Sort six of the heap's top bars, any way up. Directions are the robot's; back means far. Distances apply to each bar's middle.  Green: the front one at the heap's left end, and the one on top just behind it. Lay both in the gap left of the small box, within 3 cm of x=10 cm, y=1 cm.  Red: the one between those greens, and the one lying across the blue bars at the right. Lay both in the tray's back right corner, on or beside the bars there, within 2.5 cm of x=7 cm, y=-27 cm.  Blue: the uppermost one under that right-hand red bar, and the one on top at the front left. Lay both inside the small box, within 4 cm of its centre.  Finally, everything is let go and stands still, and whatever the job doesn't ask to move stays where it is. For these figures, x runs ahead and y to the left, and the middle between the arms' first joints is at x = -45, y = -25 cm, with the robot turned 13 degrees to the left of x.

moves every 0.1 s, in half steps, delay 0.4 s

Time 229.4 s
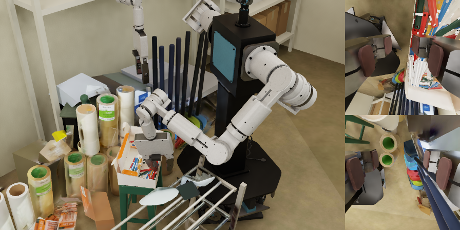C535 R461777745502600501468499595101e490645815 L492827608515593533401512513059e548750544

hold
hold
hold
L500500500500500500509
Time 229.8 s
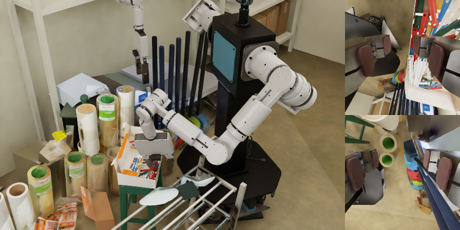C535 R461777745502600501468499595101e490645815 L492827608515593533401512513061e548750544

hold
hold
L500500500500500500506
hold
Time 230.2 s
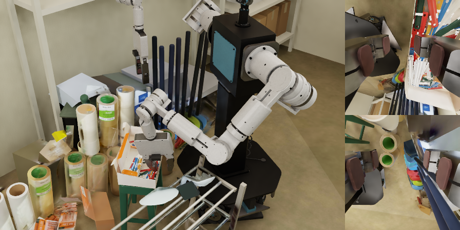C535 R461777745502600501468499595101e490645815 L492827608515593533401512513062e548750544

hold
hold
L500500500500500500507
hold
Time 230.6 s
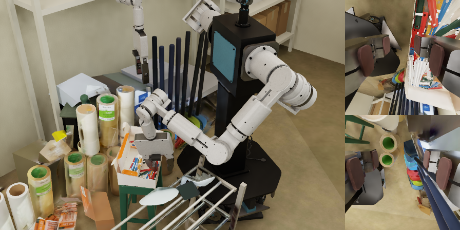C535 R461777745502600501468499595101e490645815 L492827608515593533401512513060e548750544

hold
L500500500500500500507
hold
hold
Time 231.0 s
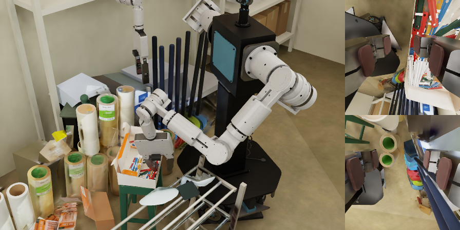C535 R461777745502600501468499595101e490645815 L492827608515593533401512513057e548750544

L500502500
L500504500500500500506
L501504498
L501504498
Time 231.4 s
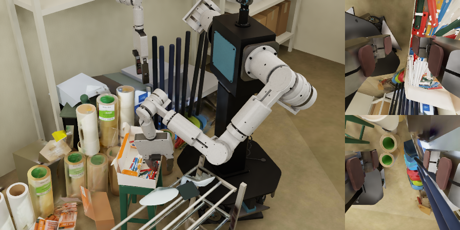C535 R461777745502600501468499595101e490645815 L492827608515593533401512513057e548750544

L501504498500500500508
L501506498
L500504500
L501502498500500500505
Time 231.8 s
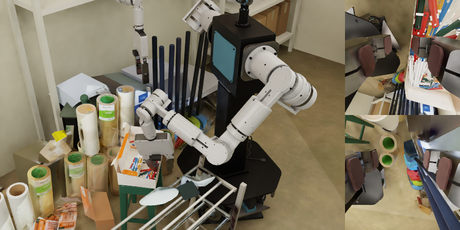C535 R461777745502600501468499595101e490645815 L492828608515593533402512513059e548750544

L501504498
L501504498
L501502498
L499502496500500500507
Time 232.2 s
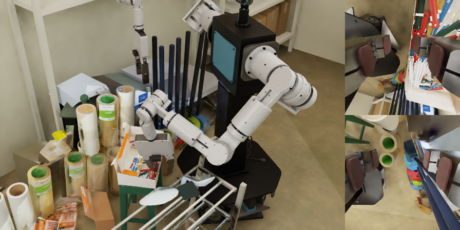C535 R461777745502600501468499595101e490645815 L492828608515593533402512513061e548750544

L500502494
L499502496
L499500497500500500507
L499500497
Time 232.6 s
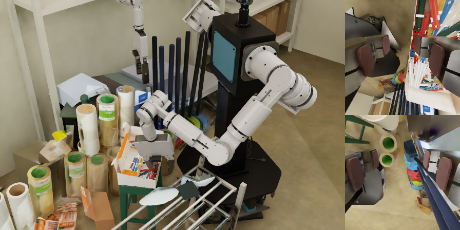C535 R461777745502600501468499595101e490645815 L492829608515593533402512513062e549751543

L499502496
L499502496
L499502496500500500505
L499500496
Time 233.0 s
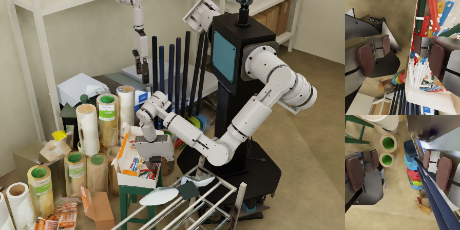C535 R461777745502600501468499595101e490645815 L492829607515593533402512513060e549751543

L499500496
L499500496
hold
L499500496
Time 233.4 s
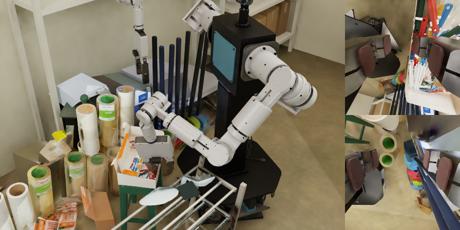C535 R461777745502600501468499595101e490645815 L492830606515593533402511513059e549750542

L499500496
L499500496
L500500500
hold
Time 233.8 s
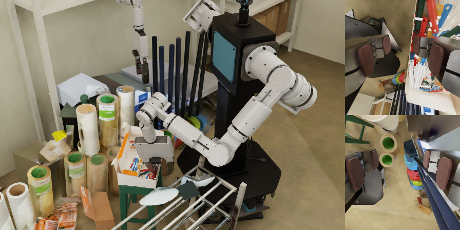C535 R461777745502600501468499595101e490645815 L492830606515593534402511514060e549750542

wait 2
L499490496
L500478494
L492484497
L485496499
L485500499
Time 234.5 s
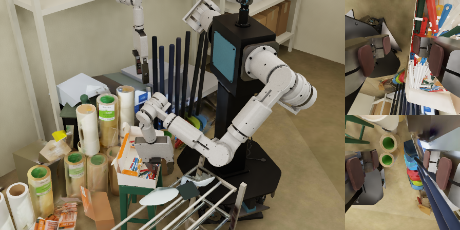C535 R461777745502600501468499595101e490645815 L492829606515593534402511514060e549750542

L485500499
L492504499
L498506499
L500504506
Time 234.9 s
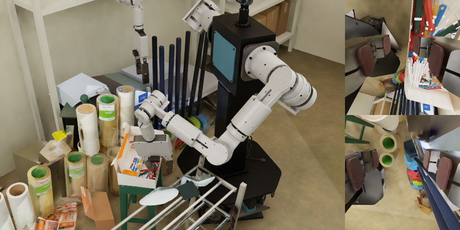C535 R461777745502600501468499595101e490645815 L491827605515593534402511514060e548749542

L498502510
L499496515
L498492516
L498494510
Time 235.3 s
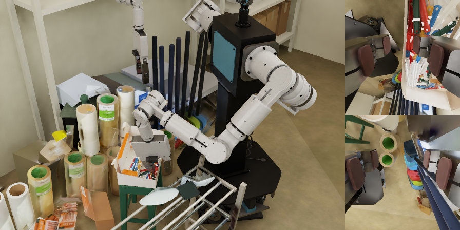C535 R461777745502600501468499595101e490645815 L489827606515593534402511514060e547748543

hold
hold
hold
L500502500
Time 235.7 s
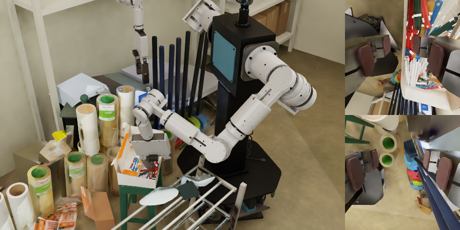C535 R461777745502600501468499595101e490645815 L489827607515593534401511513060e546748544

L500504500
L500506500
L500506500
L502504501497500501500
L503504499
L501504498
L500504500
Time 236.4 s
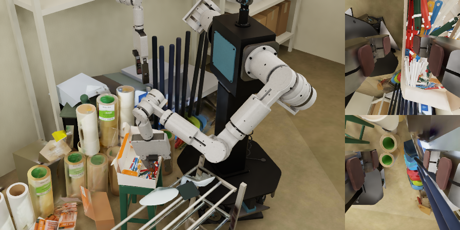C535 R461777745502600501468499595101e490645815 L489827607515593533401512513060e546748544

L500504500498500499500
L501506498
hold
L501502498
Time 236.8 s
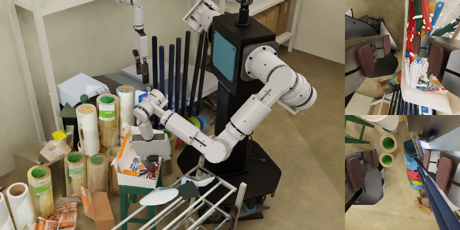C535 R461777745502600501468499595101e490645815 L489828607515593532401511512060e546748544

L499500497498500499500
L499502496
L501502496
L501502496497498501500
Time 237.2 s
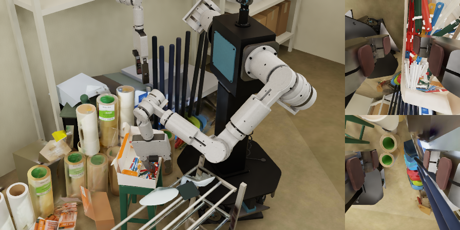C535 R461777745502600501468499595101e490645815 L489829607515594532401512512060e546748545

L499502497
hold
L501502498498500499500
L501502498496500501500
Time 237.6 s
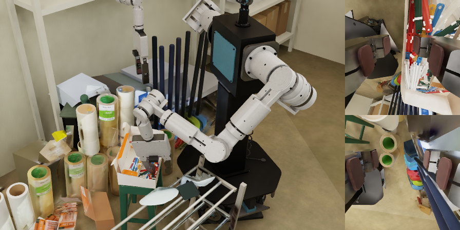C535 R461777745502600501468499595101e490645815 L489829607515594531401512512060e546748545

L501502498
L501502498498498499500
L499502496496498499500
L499500496
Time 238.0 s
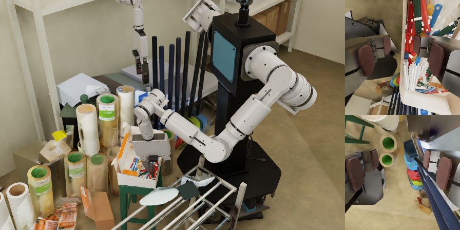C535 R461777745502600501468499595101e490645815 L488829607514594530401511511060e546748545

L500500500
hold
hold
hold
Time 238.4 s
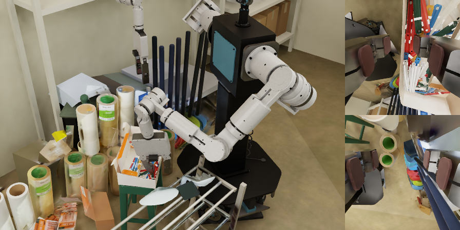C535 R461777745502600501468499595101e490645815 L488830607514595528401511511060e546748546

hold
L499484496
L499468491
L501464485
L506464483
L508466479
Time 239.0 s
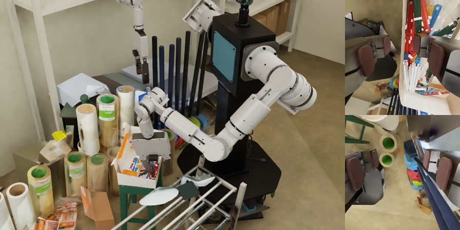C535 R461777745502600501468499595101e490645815 L489829607514595528401512511060e545748546

L509468476
L508470473
L505472468
L503484480
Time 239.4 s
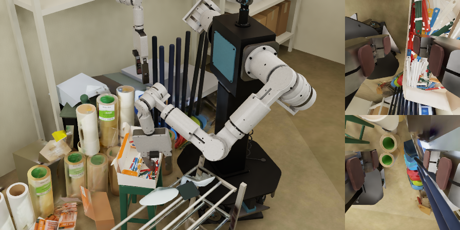C535 R461777745502600501468499595101e490645815 L490822604515595528401512512060e545746544

L500496494
hold
hold
L500498487
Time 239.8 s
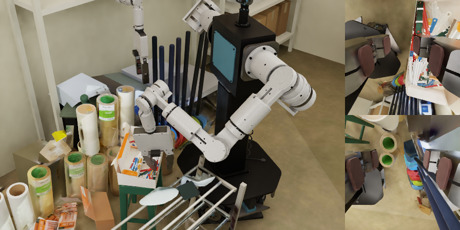C535 R461777745502600501468499595101e490645815 L491816598514595527401512511060e545744541

L500496477
L500494470
L498492470
L498494470
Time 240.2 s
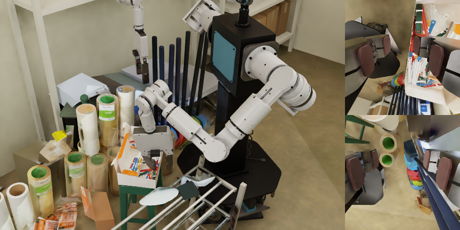C535 R461777745502600501468499595101e490645815 L491816598514595527401512511060e545743540

L500496472
L498500471
L496502471
L498500482
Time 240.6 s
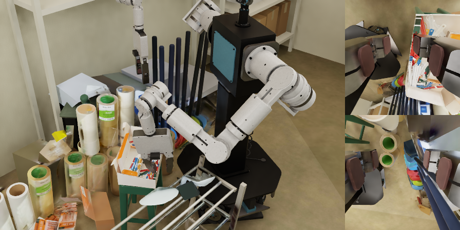C535 R461777745502600501468499595101e490645815 L491815591514595527401512510060e546743537

L500500494
L500492500
L499484502
L499480504
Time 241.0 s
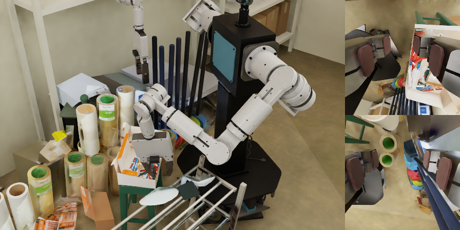C535 R461777745502600501468499595101e490645815 L491815586515595526401512510060e547741534

L497478503
L479494492498498516500
L462510482494496534500
L470518478492496533500
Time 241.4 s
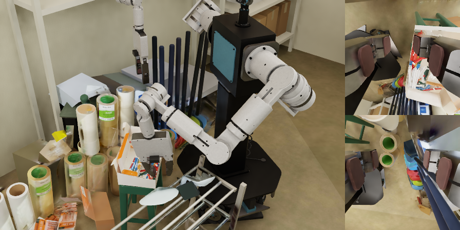C535 R461777745502600501468499595101e490645815 L491813585515595526401513510060e547741533

L476516485494496528500
L488510491497498514500
L501504496
hold
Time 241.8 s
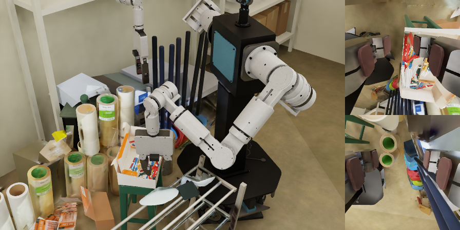C535 R461777745502600501468499595101e490645815 L486812583499597524400497508060e551745530

hold
L502502501500500500476
L501504503500500500476
L501506503
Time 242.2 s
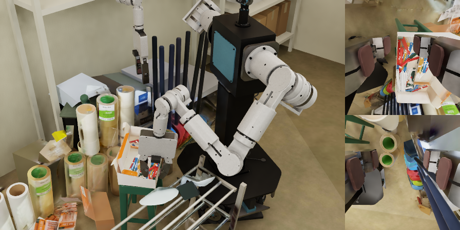C535 R461777745502600501468499595101e490645815 L483813582490597522401488506060e557749528

L502504501500500500510
L502504501
L501506503
L502506501500500500510
L502504501
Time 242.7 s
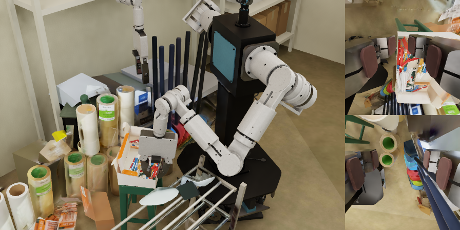C535 R461777745502600501468499595101e490645815 L483814582490597522401488507034e557750528

L502504501
L502504501500500500510
L502504501
L500504500
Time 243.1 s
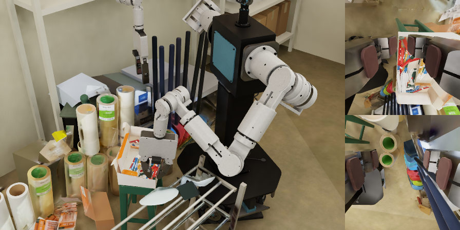C535 R461777745502600501468499595101e490645815 L484815582490597522401488506029e558750528

L500504500500500500510
L500506500
L500506500
L500506500498500499510
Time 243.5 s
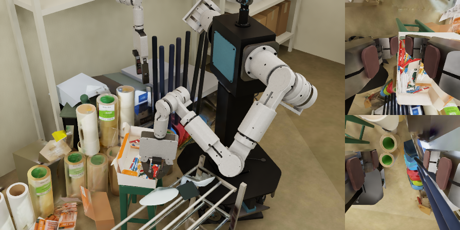C535 R461777745502600501468499595101e490645815 L484815582490597522401488506031e558751528

L500504500
L498504499
L498504499500500500509
L500506500
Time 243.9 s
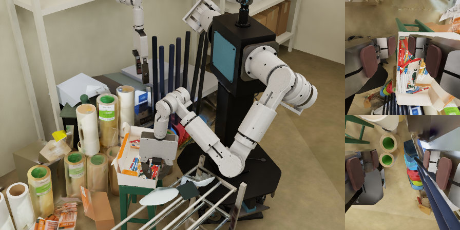C535 R461777745502600501468499595101e490645815 L484816582490597522401488506036e559751528

L500506500
L500506500500500500509
L500504500
L500504500
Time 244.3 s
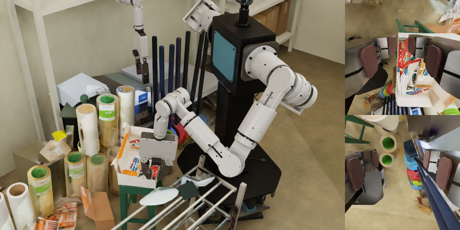C535 R461777745502600501468499595101e490645815 L483817582490597521401488506030e558751528

L500504500500500500507
L500504500
L500506500
L500506500500500500507
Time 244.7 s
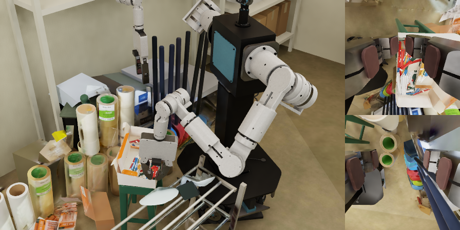C535 R461777745502600501468499595101e490645815 L483818582490597522401488506031e559752528

L500504500
L500504500
L500506500
L500506500
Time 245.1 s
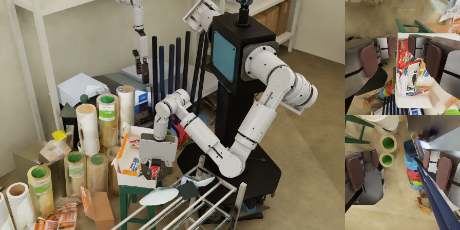C535 R461777745502600501468499595101e490645815 L483819583490597522401488506035e559752528

L500500500
L500500500
L504504499
L503498499
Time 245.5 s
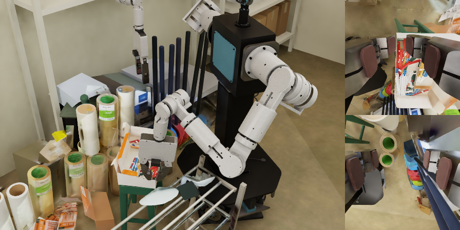C535 R461777745502600501468499595101e490645815 L482819583489597522401487506033e559752528

L503496499
hold
hold
hold
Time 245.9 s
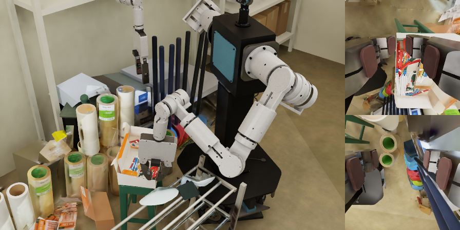C535 R461777745502600501468499595101e490645815 L482819583489597522401487506033e559752529

hold
L501498498
L499498496
hold
L501502498
L499504497
L500504500
L500504500
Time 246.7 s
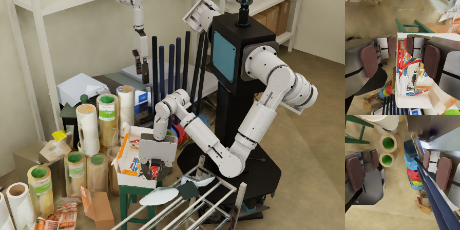C535 R461777745502600501468499595101e490645815 L483819583490597522401488506034e559752528

hold
L500500500
hold
L500498500
L500496500
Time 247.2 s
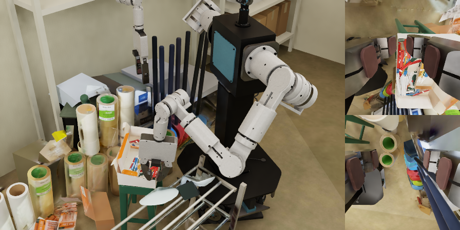C535 R461777745502600501468499595101e490645815 L483819582490597522401488507034e559752528

hold
L500500500500500500495
L499502502500500500495
L500502500500500500495
hold
L500502500
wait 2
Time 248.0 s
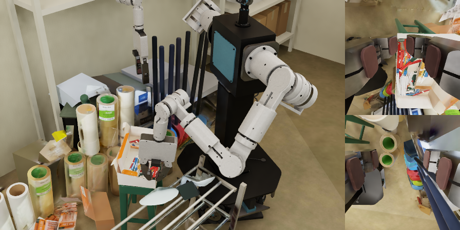C535 R461777745502600501468499595101e490645815 L483819582490597522401488506024e559752528

hold
hold
hold
hold
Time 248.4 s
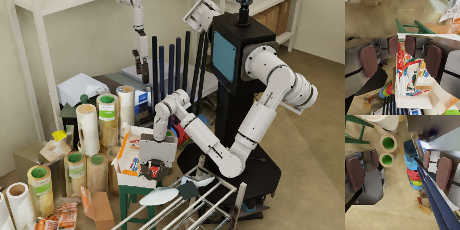C535 R461777745502600501468499595101e490645815 L483819582490597522401488506021e559752528

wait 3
L499492502
L501484503
L499474504
L493464506
L488456509
L488452510
L491470507
L495490502
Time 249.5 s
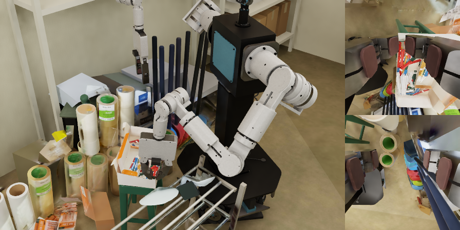C535 R461777745502600501468499595101e490645815 L483816582490597521401489506021e557750529

hold
hold
hold
L490500503495516502500
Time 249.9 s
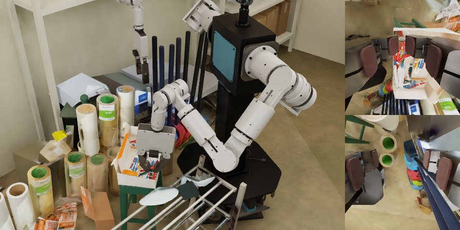C535 R461777745502600501468499595101e490645815 L481808584489597521401488507021e553746530

L478498507487530506500
L469494510482540508500
L464492510478548507500
L462492510478552509500
L460492511478552509500
L462496512478550509500e469482544
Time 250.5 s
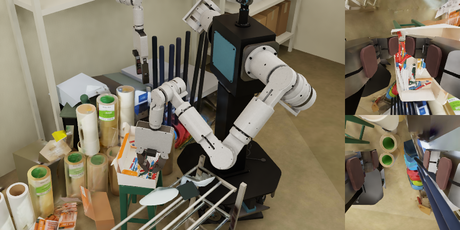C535 R461777745502600501468499595101e490645815 L479808585490598517403486522021e550743531

L460498511478552509500e476496549
L463506514478552507500
L460510511478550509500
L459510508478550509500e492510533
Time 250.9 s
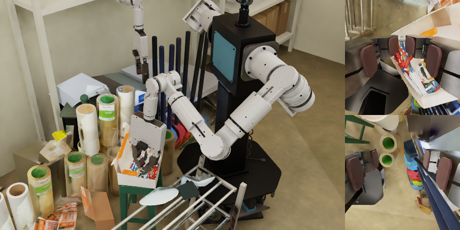C535 R461777745502600501468499595101e490645815 L470807587488599504421487559021e542735536

L459512508478552509500e497524537
L465516513482546508500
L469514508483542506500
L477508504486532503500e504522523
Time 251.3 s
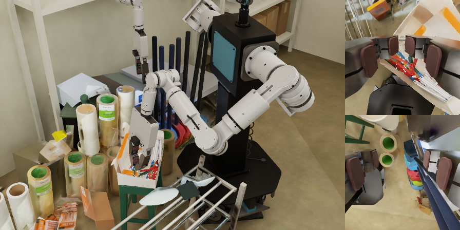C535 R461777745502600501468499595101e490645815 L462808589480598493451496587021e537733543

L482504502490522503500e509534529
L495506509497510501500
L501504504
hold
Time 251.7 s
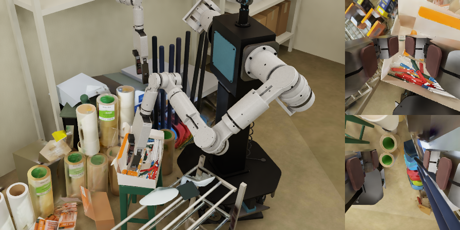C535 R461777745502600501468499595101e490645815 L454810591471595488482508598021e537736548

hold
hold
hold
L494510498
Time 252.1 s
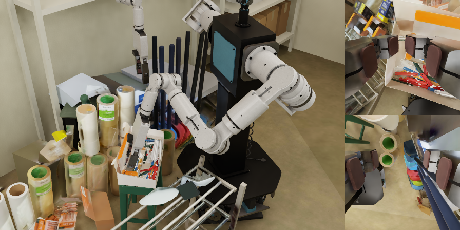C535 R461777745502600501468499595101e490645815 L452811591470594487489511599021e538740551

L490522498498502499500
L496522499e514534526
L500518500e518544532
L519520507
L531518503
L532518501e530544511
L530520500e532548518
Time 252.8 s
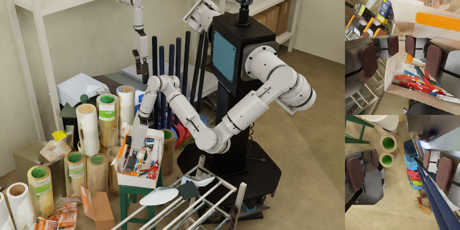C535 R461777745502600501468499595101e490645815 L451814591469594486490512599021e539743554

L526520505
L521518501
L511510500e516520508
L504504499e511514510
